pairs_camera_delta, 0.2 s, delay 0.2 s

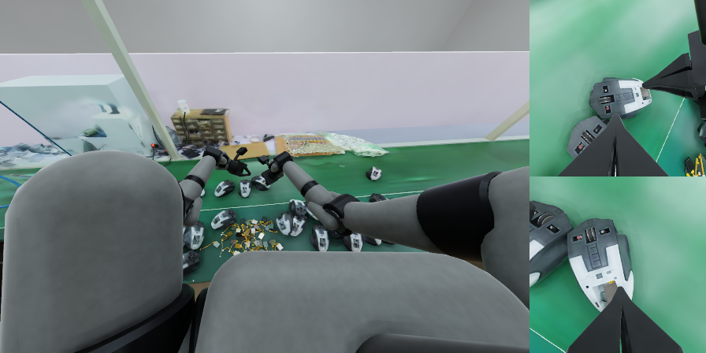R 11 23 802, -33 37 87, 78 -41 47, 0. L -84 -15 782, 67 32 67, 65 18 -74, 0. Base. Camera 637, 1 -70 -72

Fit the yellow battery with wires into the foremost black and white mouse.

R: position x=+1 y=-4 z=-8 rotation rx=-0.2 ry=-1.8 rz=-1.9 | L: position x=+1 y=-1 z=-1 rotation rx=-0.2 ry=+0.2 rz=-0.1
